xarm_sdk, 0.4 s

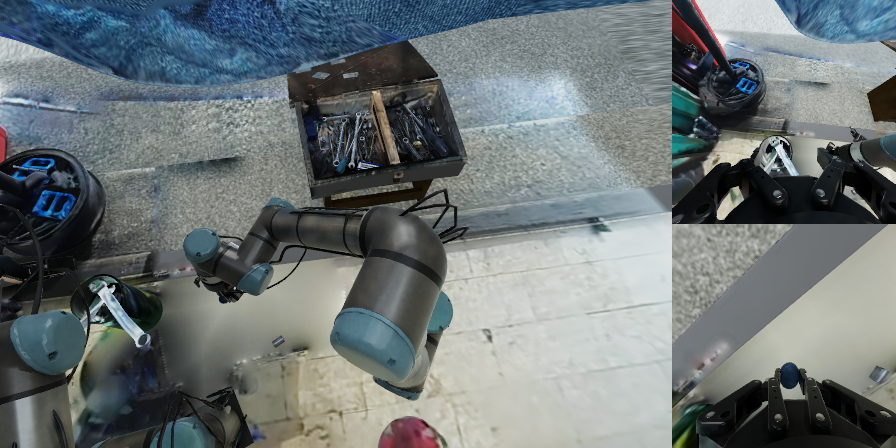R 310 135 57, -9 15 -98, -86 -51 0, 33. L 396 352 414, 36 -9 -93, -24 -97 0, 88. Camera -24 -44 1083, 34 -18 -92, -47 -88 0
right.set_servo_cartesian([310.2, 135.0, 57.0, 179.9, 10.3, -59.5])
right.set_gripper_position(319)
left.set_servo_cartesian([396.0, 351.7, 413.9, 179.7, -21.9, -13.8])
left.set_gripper_position(850)

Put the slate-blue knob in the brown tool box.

right.set_servo_cartesian([309.7, 132.7, 61.9, 180.0, 10.3, -59.6])
right.set_gripper_position(2)
left.set_servo_cartesian([396.0, 351.6, 414.0, 179.7, -21.9, -13.9])
left.set_gripper_position(847)
